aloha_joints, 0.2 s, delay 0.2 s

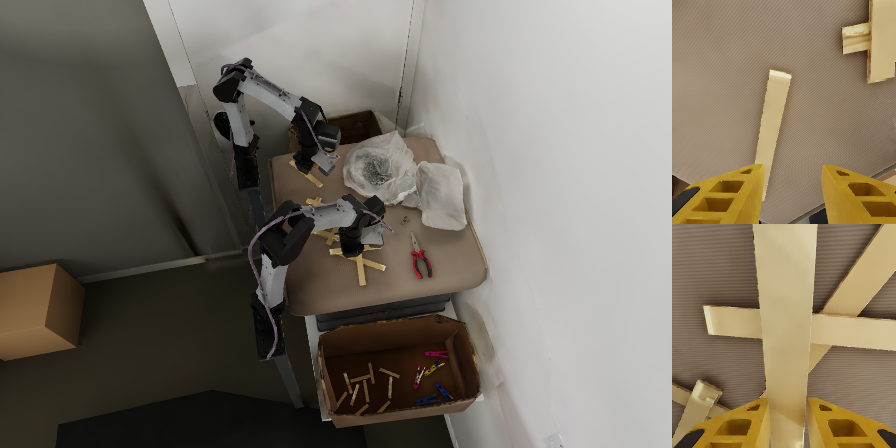R joints 28 106 72 -55 -5 31, 288 -138 47, -2 10 -99, -6 -99 -10, 18. L joints -30 89 62 -65 0 16, 222 183 86, -2 1 -100, -72 -70 1, 32. Camera 107 -809 1262, 11 53 -84, 98 -21 0
[-0.526, 1.545, 1.083, -1.129, 0.009, 0.279, 0.34, 0.484, 1.849, 1.259, -0.959, -0.092, 0.544, 0.19]

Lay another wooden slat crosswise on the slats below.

[-0.372, 1.429, 0.980, -1.115, 0.007, 0.570, 0.34, 0.630, 1.902, 1.491, -1.132, -0.051, 0.313, 0.14]
